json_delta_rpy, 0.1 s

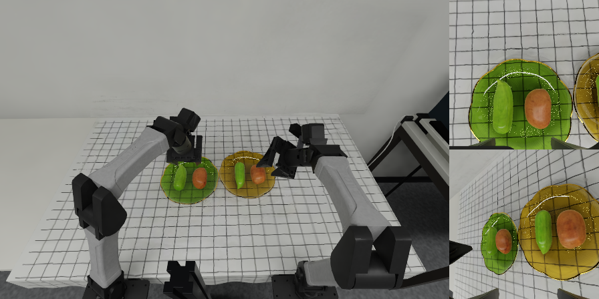R 326 -200 202, 51 54 -68, -5 -77 -64, 74. L 385 87 168, 45 -1 -89, -3 -100 -1, 72. Camera -94 -44 810, 65 -2 -76, -3 -100 0

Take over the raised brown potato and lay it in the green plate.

{"done": true}
